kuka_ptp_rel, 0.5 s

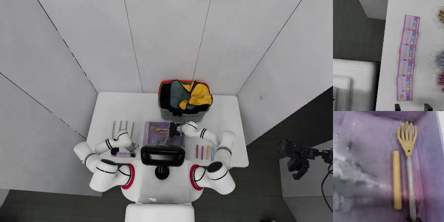R joints 47 98 -141 -77 -135 -52 152, 394 -85 24, 32 23 -92, 95 -1 32, 8. L joints -24 -89 129 116 133 94 21, 204 212 64, 0 -1 -100, 99 11 0, 42. Camera -104 -16 1292, 46 1 -89, 2 -100 0

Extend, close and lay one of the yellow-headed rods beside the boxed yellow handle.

R: PTP_REL {A1 -0.01, A2 -0.16, A3 0.09, A4 -0.24, A5 0.05, A6 -0.14, A7 -0.01}
R: GRIP(0.0)
L: PTP_REL {A1 0.92, A2 -0.38, A3 1.09, A4 -1.35, A5 1.44, A6 -1.67, A7 0.85}
L: GRIP(42.8)
